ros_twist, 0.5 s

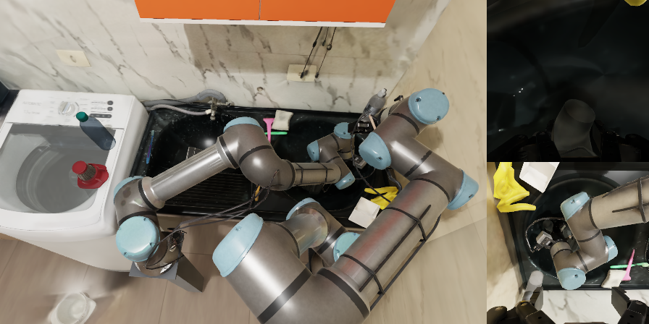R 370 -367 348, 45 1 -89, -1 100 0, 87. L 437 -457 -87, -19 -30 -93, -75 66 -6, 52. Camera -184 -7 1039, 51 3 -86, 7 -100 1

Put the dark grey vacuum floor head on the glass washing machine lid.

right_twist: {linear: {x: 0.000, y: 0.000, z: 0.000}, angular: {x: 0.00, y: 0.00, z: 0.00}}
right_gripper: {position: 0.087}
left_twist: {linear: {x: 0.001, y: 0.000, z: 0.001}, angular: {x: 0.00, y: 0.00, z: 0.00}}
left_gripper: {position: 0.011}
